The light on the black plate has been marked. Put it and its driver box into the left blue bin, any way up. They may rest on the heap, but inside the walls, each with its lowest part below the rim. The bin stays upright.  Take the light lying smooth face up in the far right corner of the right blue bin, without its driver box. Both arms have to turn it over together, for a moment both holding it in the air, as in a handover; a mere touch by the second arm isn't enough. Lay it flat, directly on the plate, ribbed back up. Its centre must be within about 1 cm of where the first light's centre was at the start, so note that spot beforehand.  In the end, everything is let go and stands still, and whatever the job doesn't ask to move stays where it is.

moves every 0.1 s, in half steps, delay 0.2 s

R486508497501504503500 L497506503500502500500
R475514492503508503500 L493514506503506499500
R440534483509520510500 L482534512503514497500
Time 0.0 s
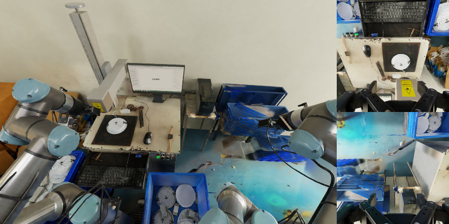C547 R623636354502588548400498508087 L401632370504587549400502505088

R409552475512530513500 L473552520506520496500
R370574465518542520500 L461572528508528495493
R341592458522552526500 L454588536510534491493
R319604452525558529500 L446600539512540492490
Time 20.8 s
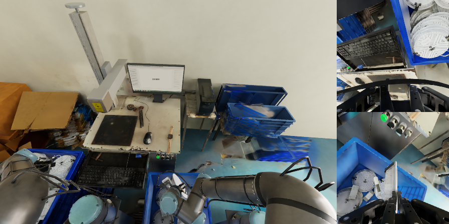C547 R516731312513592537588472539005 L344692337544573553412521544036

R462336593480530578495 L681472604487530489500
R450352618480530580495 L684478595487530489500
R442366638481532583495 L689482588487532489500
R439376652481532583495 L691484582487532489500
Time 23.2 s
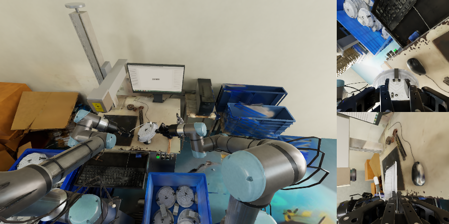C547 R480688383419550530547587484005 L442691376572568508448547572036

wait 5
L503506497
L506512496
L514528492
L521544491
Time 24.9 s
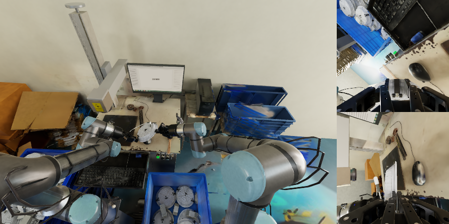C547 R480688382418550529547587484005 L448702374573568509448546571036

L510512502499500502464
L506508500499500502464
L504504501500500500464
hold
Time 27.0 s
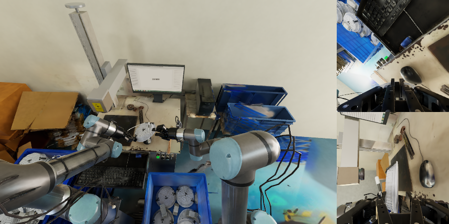C547 R476691383411534532532594489045 L444704376559579513440532573013

R564470480 L400524549504460529490
R581454473 L378534560503446531490
R591440469 L360542568502438533490
R597428467 L350548571502432533490
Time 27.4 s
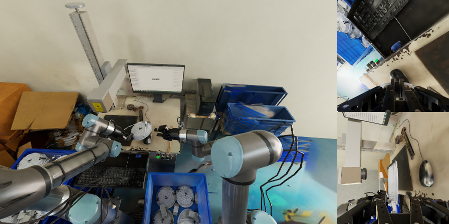C547 R482689382411533532531594489045 L434706381548585521429524566013

R597418467 L349554575500432532490
R597412467 L348556576501436530490
R590416468 L356560577501444526490
R580422471 L364562580500452522490
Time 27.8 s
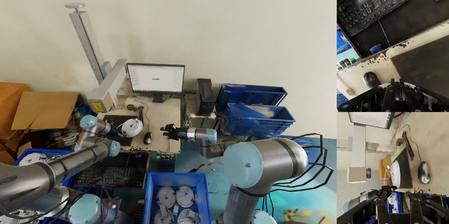C547 R494678377411533532531594489045 L415714390526591533409511541013

R563440477 L372566581502462518490
R548454482 L378570582501468513490
R532470489 L395572573502474511490
R520484493 L406572565501480509490
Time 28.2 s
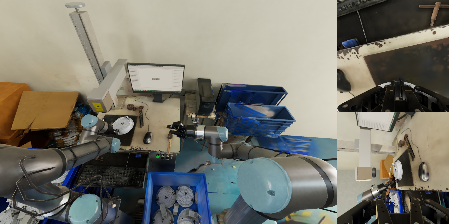C547 R502671374411533532531594490045 L401720399514592536403504526013

R511492498 L429568550500486506490
R507498498 L447564537500490504490
L465552525501494503490
L479542515
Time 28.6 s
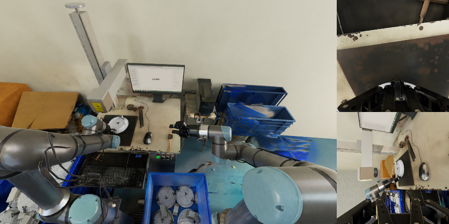C547 R504668374411533532531595490045 L391729406508593537402501518013

L487530510
L493520506
L494512504
L497506503
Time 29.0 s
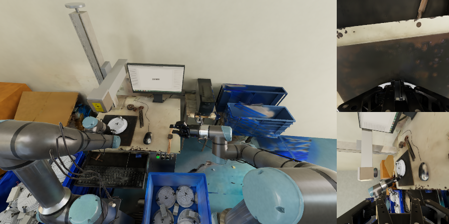C547 R504669373411533532531594489045 L389734408507593537401500517013

L497504501
hold
hold
hold
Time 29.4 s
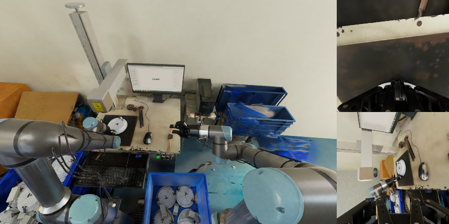C547 R505669373411533532531594489045 L388735408507592537401500517013

hold
hold
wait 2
L498500499500500500527
L499498497500500500527
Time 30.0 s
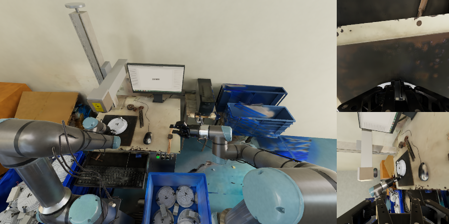C547 R505669373411533532531594489045 L388735408506592538401500517013

L499498497500500500527
L501498498500500500527
L501492498500500500523
L501486498500500500508
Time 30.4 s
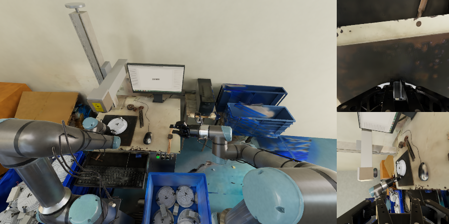C547 R505669373411533532531594489045 L388735408506593537401500517032

L500472489
L498458482
L495438462504500500500
L493422446508500501500
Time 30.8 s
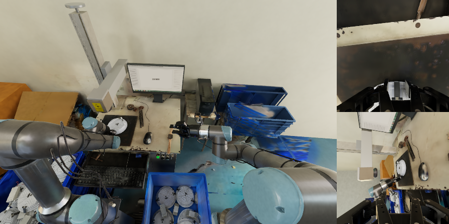C547 R505669373411533532531594489045 L388732406506593537401500517040

L490410421515498501500
L488402403519498501500
L487398390521498502500
L487396379523498500500
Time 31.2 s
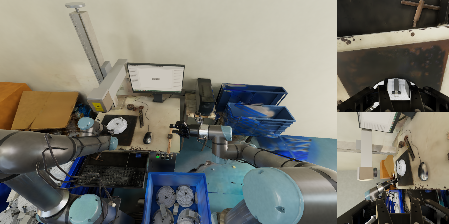C547 R505669373411533532531594489045 L387724400506591541401499516040

L488404386523498500500
L488412392523500502500
L493430414519500501500
L494446433515500501500
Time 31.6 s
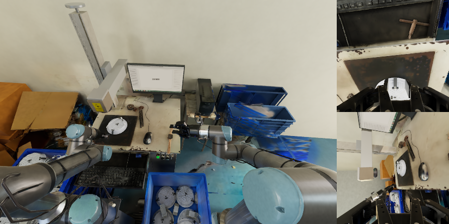C547 R504669373411533532531594489045 L385711386505587549401497515040

L498466456508500501500
L499480474
L501490487
L500494494
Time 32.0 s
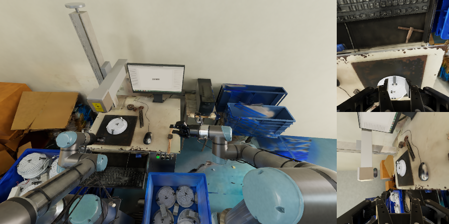C547 R504669373411533532531594489045 L384705378504584554401496515040

hold
hold
hold
hold
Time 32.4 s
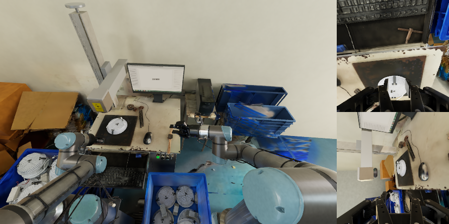C547 R504669373411533532531594489045 L384705377504584554401496515040

hold
hold
hold
hold
